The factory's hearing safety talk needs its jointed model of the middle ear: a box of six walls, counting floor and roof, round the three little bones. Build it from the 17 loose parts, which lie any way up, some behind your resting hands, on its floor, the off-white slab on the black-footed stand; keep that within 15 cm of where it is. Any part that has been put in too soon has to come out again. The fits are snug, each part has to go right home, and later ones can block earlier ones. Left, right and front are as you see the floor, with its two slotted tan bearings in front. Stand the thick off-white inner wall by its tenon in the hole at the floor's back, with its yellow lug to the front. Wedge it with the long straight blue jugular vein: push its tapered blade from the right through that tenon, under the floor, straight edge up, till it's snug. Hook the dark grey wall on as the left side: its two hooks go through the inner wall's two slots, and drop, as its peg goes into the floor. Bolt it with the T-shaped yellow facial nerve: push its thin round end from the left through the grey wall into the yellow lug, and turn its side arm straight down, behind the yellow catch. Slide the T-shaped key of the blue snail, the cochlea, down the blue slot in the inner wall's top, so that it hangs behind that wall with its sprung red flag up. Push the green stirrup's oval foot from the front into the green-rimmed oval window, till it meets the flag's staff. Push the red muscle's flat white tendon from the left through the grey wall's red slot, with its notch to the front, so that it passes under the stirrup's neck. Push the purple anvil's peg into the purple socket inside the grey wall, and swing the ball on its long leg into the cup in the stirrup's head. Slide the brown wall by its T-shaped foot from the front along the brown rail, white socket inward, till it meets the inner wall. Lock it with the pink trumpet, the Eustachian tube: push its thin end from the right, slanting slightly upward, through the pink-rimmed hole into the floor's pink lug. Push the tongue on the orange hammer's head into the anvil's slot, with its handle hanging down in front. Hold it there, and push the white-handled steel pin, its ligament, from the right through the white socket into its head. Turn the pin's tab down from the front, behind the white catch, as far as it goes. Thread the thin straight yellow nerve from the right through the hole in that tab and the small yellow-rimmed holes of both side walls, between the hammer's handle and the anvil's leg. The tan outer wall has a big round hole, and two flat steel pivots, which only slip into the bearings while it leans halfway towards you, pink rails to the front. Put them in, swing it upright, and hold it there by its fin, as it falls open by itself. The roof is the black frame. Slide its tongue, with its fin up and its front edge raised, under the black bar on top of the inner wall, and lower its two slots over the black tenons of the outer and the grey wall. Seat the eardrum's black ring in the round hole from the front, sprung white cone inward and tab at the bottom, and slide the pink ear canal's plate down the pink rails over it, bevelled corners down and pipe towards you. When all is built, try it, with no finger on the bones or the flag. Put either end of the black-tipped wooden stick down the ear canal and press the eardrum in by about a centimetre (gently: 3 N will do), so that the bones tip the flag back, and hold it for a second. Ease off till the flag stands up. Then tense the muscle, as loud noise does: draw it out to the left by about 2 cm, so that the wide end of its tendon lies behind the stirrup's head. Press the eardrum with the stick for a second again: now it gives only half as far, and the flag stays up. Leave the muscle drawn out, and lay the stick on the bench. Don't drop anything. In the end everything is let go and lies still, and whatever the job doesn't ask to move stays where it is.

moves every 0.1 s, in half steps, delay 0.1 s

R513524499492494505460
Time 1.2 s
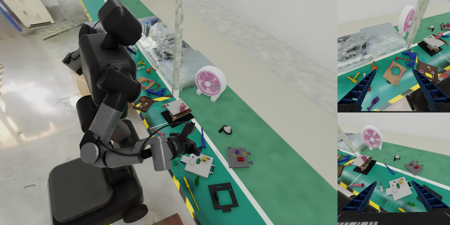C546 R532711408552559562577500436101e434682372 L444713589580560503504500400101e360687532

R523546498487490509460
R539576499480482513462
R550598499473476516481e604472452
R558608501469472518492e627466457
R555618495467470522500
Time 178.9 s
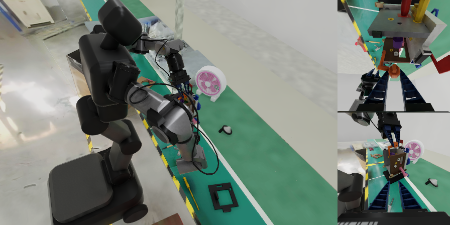C546 R525723437497534594600498504023e506636372 L528710483528585455583502555027e459667560

L506554499506504499490
L499538502
L496516500
hold
hold
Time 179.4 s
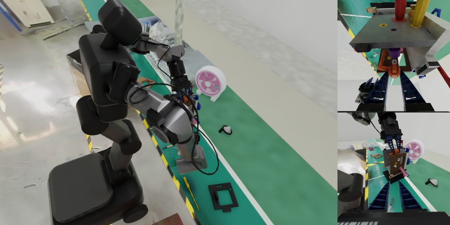C546 R525723437497534594600498504023e506636372 L529718483527586458585499552027e461666558

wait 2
L501508498
L501514498501500503490
L500518500
L500518500
L501518498
L501518498501500503490
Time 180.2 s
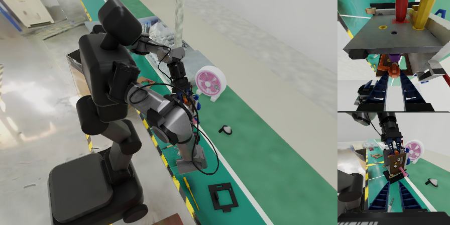C546 R525723437497534594600498504023e506636372 L529722483526587458585499552027e461667558

L503518499
L503518499
L501518498501498503490
L500518500
L499514502
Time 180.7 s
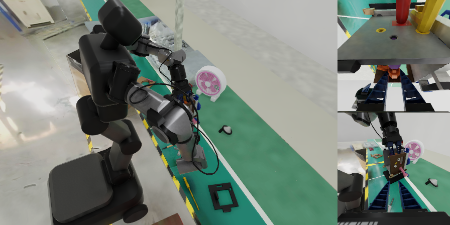C546 R525723437497534594600498504023e506636372 L530726483525587458585501553027e461668556

L497512505
L496506507
L496502510
L496500510
L495500508
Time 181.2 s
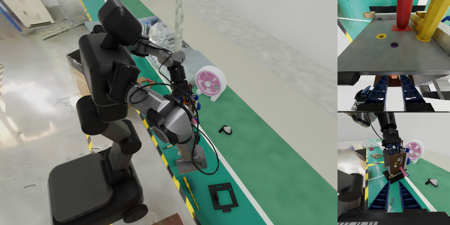C546 R525723437497534594600498504023e506636372 L529728484525588459585501553027e460669557

L495498508
L495496508
L497496508501500498490
L498498506503500495490
L500498504
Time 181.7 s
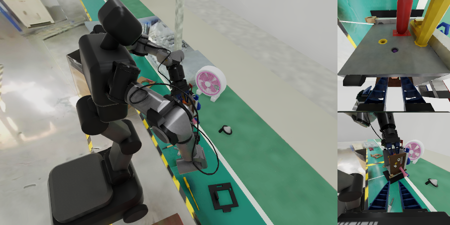C546 R525723437497534594600498504023e506636372 L528727486526588459585500553027e459669559

hold
hold
hold
R499508494498506515522
R498518489494512532522
